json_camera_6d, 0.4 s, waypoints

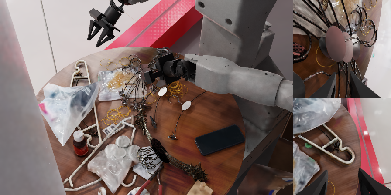R -199 -214 1839, -58 81 11, -72 -57 41, 44. L 38 -105 1835, -51 -1 86, -31 -93 -19, 19. Camera 1459, 0 -59 -81
{"right": {"position": [-0.199, -0.214, 1.839], "rotation": [-0.396, -0.156, -0.905, -0.716, -0.565, 0.411], "gripper": 0.044}, "left": {"position": [0.038, -0.105, 1.835], "rotation": [-0.804, 0.368, -0.468, -0.314, -0.930, -0.192], "gripper": 0.019}}

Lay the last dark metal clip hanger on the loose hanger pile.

{"right": {"position": [-0.199, -0.214, 1.839], "rotation": [-0.396, -0.155, -0.905, -0.716, -0.565, 0.410], "gripper": 0.044}, "left": {"position": [0.110, -0.081, 1.765], "rotation": [-0.780, 0.418, -0.465, -0.440, -0.896, -0.067], "gripper": 0.020}}
